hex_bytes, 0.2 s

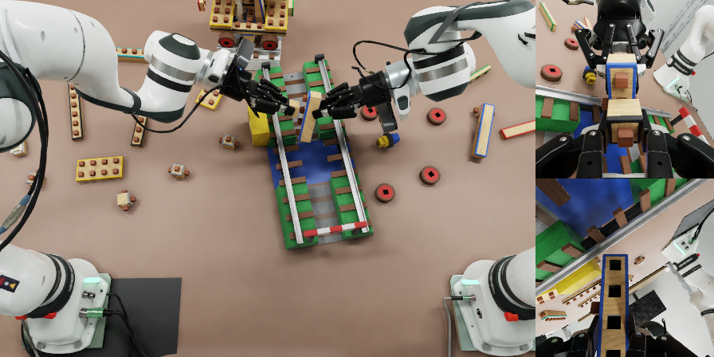R 114 848 497, -92 35 -17, -3 -51 -86, 32. L 47 843 503, 91 31 -28, -8 -52 -85, 32. Camera 1035, -1 94 35, 100 1 0

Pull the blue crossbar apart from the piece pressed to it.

8188057FF84D76682FFFA7F780980485688E7EBFEA
